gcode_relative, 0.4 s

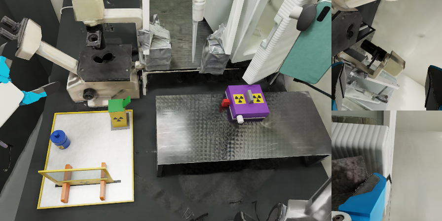R 420 -435 589, 97 -25 -6, 5 -4 100, 65. L 453 265 382, 92 -36 -16, 32 44 84, 125. Camera -3 10 856, 50 -12 -86, -14 -99 6

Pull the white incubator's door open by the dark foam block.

T1 G91 G1 X-14.3 Y-12.0 Z0.2 A0.0 B0.0 C1.2 S55.1
T2 G91 G1 X0.0 Y0.0 Z0.0 A0.0 B0.0 C0.0 S125.4
